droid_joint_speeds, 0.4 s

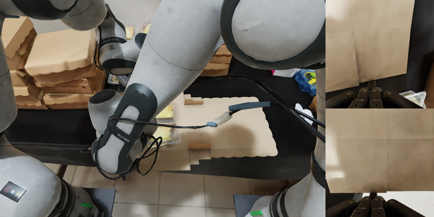R joints 43 32 26 -131 -1 153 63, 126 166 -1, -26 -2 -97, 6 -100 1, 0. L joints -21 28 5 -131 59 158 106, 519 191 18, 25 30 -92, -6 95 29, 0. Camera -101 -5 724, 59 5 -81, 5 -100 -3

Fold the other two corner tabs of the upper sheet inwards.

[-0.08, -0.16, 0.09, -0.03, 0.06, -0.13, -0.03, 1.00, 0.01, -0.09, -0.03, -0.05, -0.06, -0.04, 0.06, 1.00]
